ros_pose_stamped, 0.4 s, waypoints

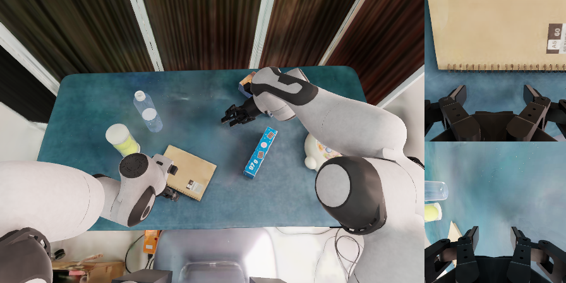R 657 -45 52, -15 70 -70, 15 -68 -71, 45. L 360 188 17, 0 0 -100, -36 -93 0, 80. Camera 199 -22 869, 41 4 -91, 7 -100 -2
right_pose: {position: {x: 0.6570, y: -0.0447, z: 0.0518}, orientation: {x: -0.917, y: -0.100, z: 0.041, w: 0.385}}
right_gripper: {position: 0.0449}
left_pose: {position: {x: 0.3598, y: 0.1883, z: 0.0175}, orientation: {x: 0.983, y: -0.185, z: 0.000, w: 0.001}}
left_gripper: {position: 0.0800}

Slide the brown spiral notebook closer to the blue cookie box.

right_pose: {position: {x: 0.6573, y: -0.0455, z: 0.0516}, orientation: {x: -0.918, y: -0.099, z: 0.039, w: 0.382}}
right_gripper: {position: 0.0451}
left_pose: {position: {x: 0.3568, y: 0.1879, z: 0.0145}, orientation: {x: 0.983, y: -0.185, z: -0.001, w: 0.002}}
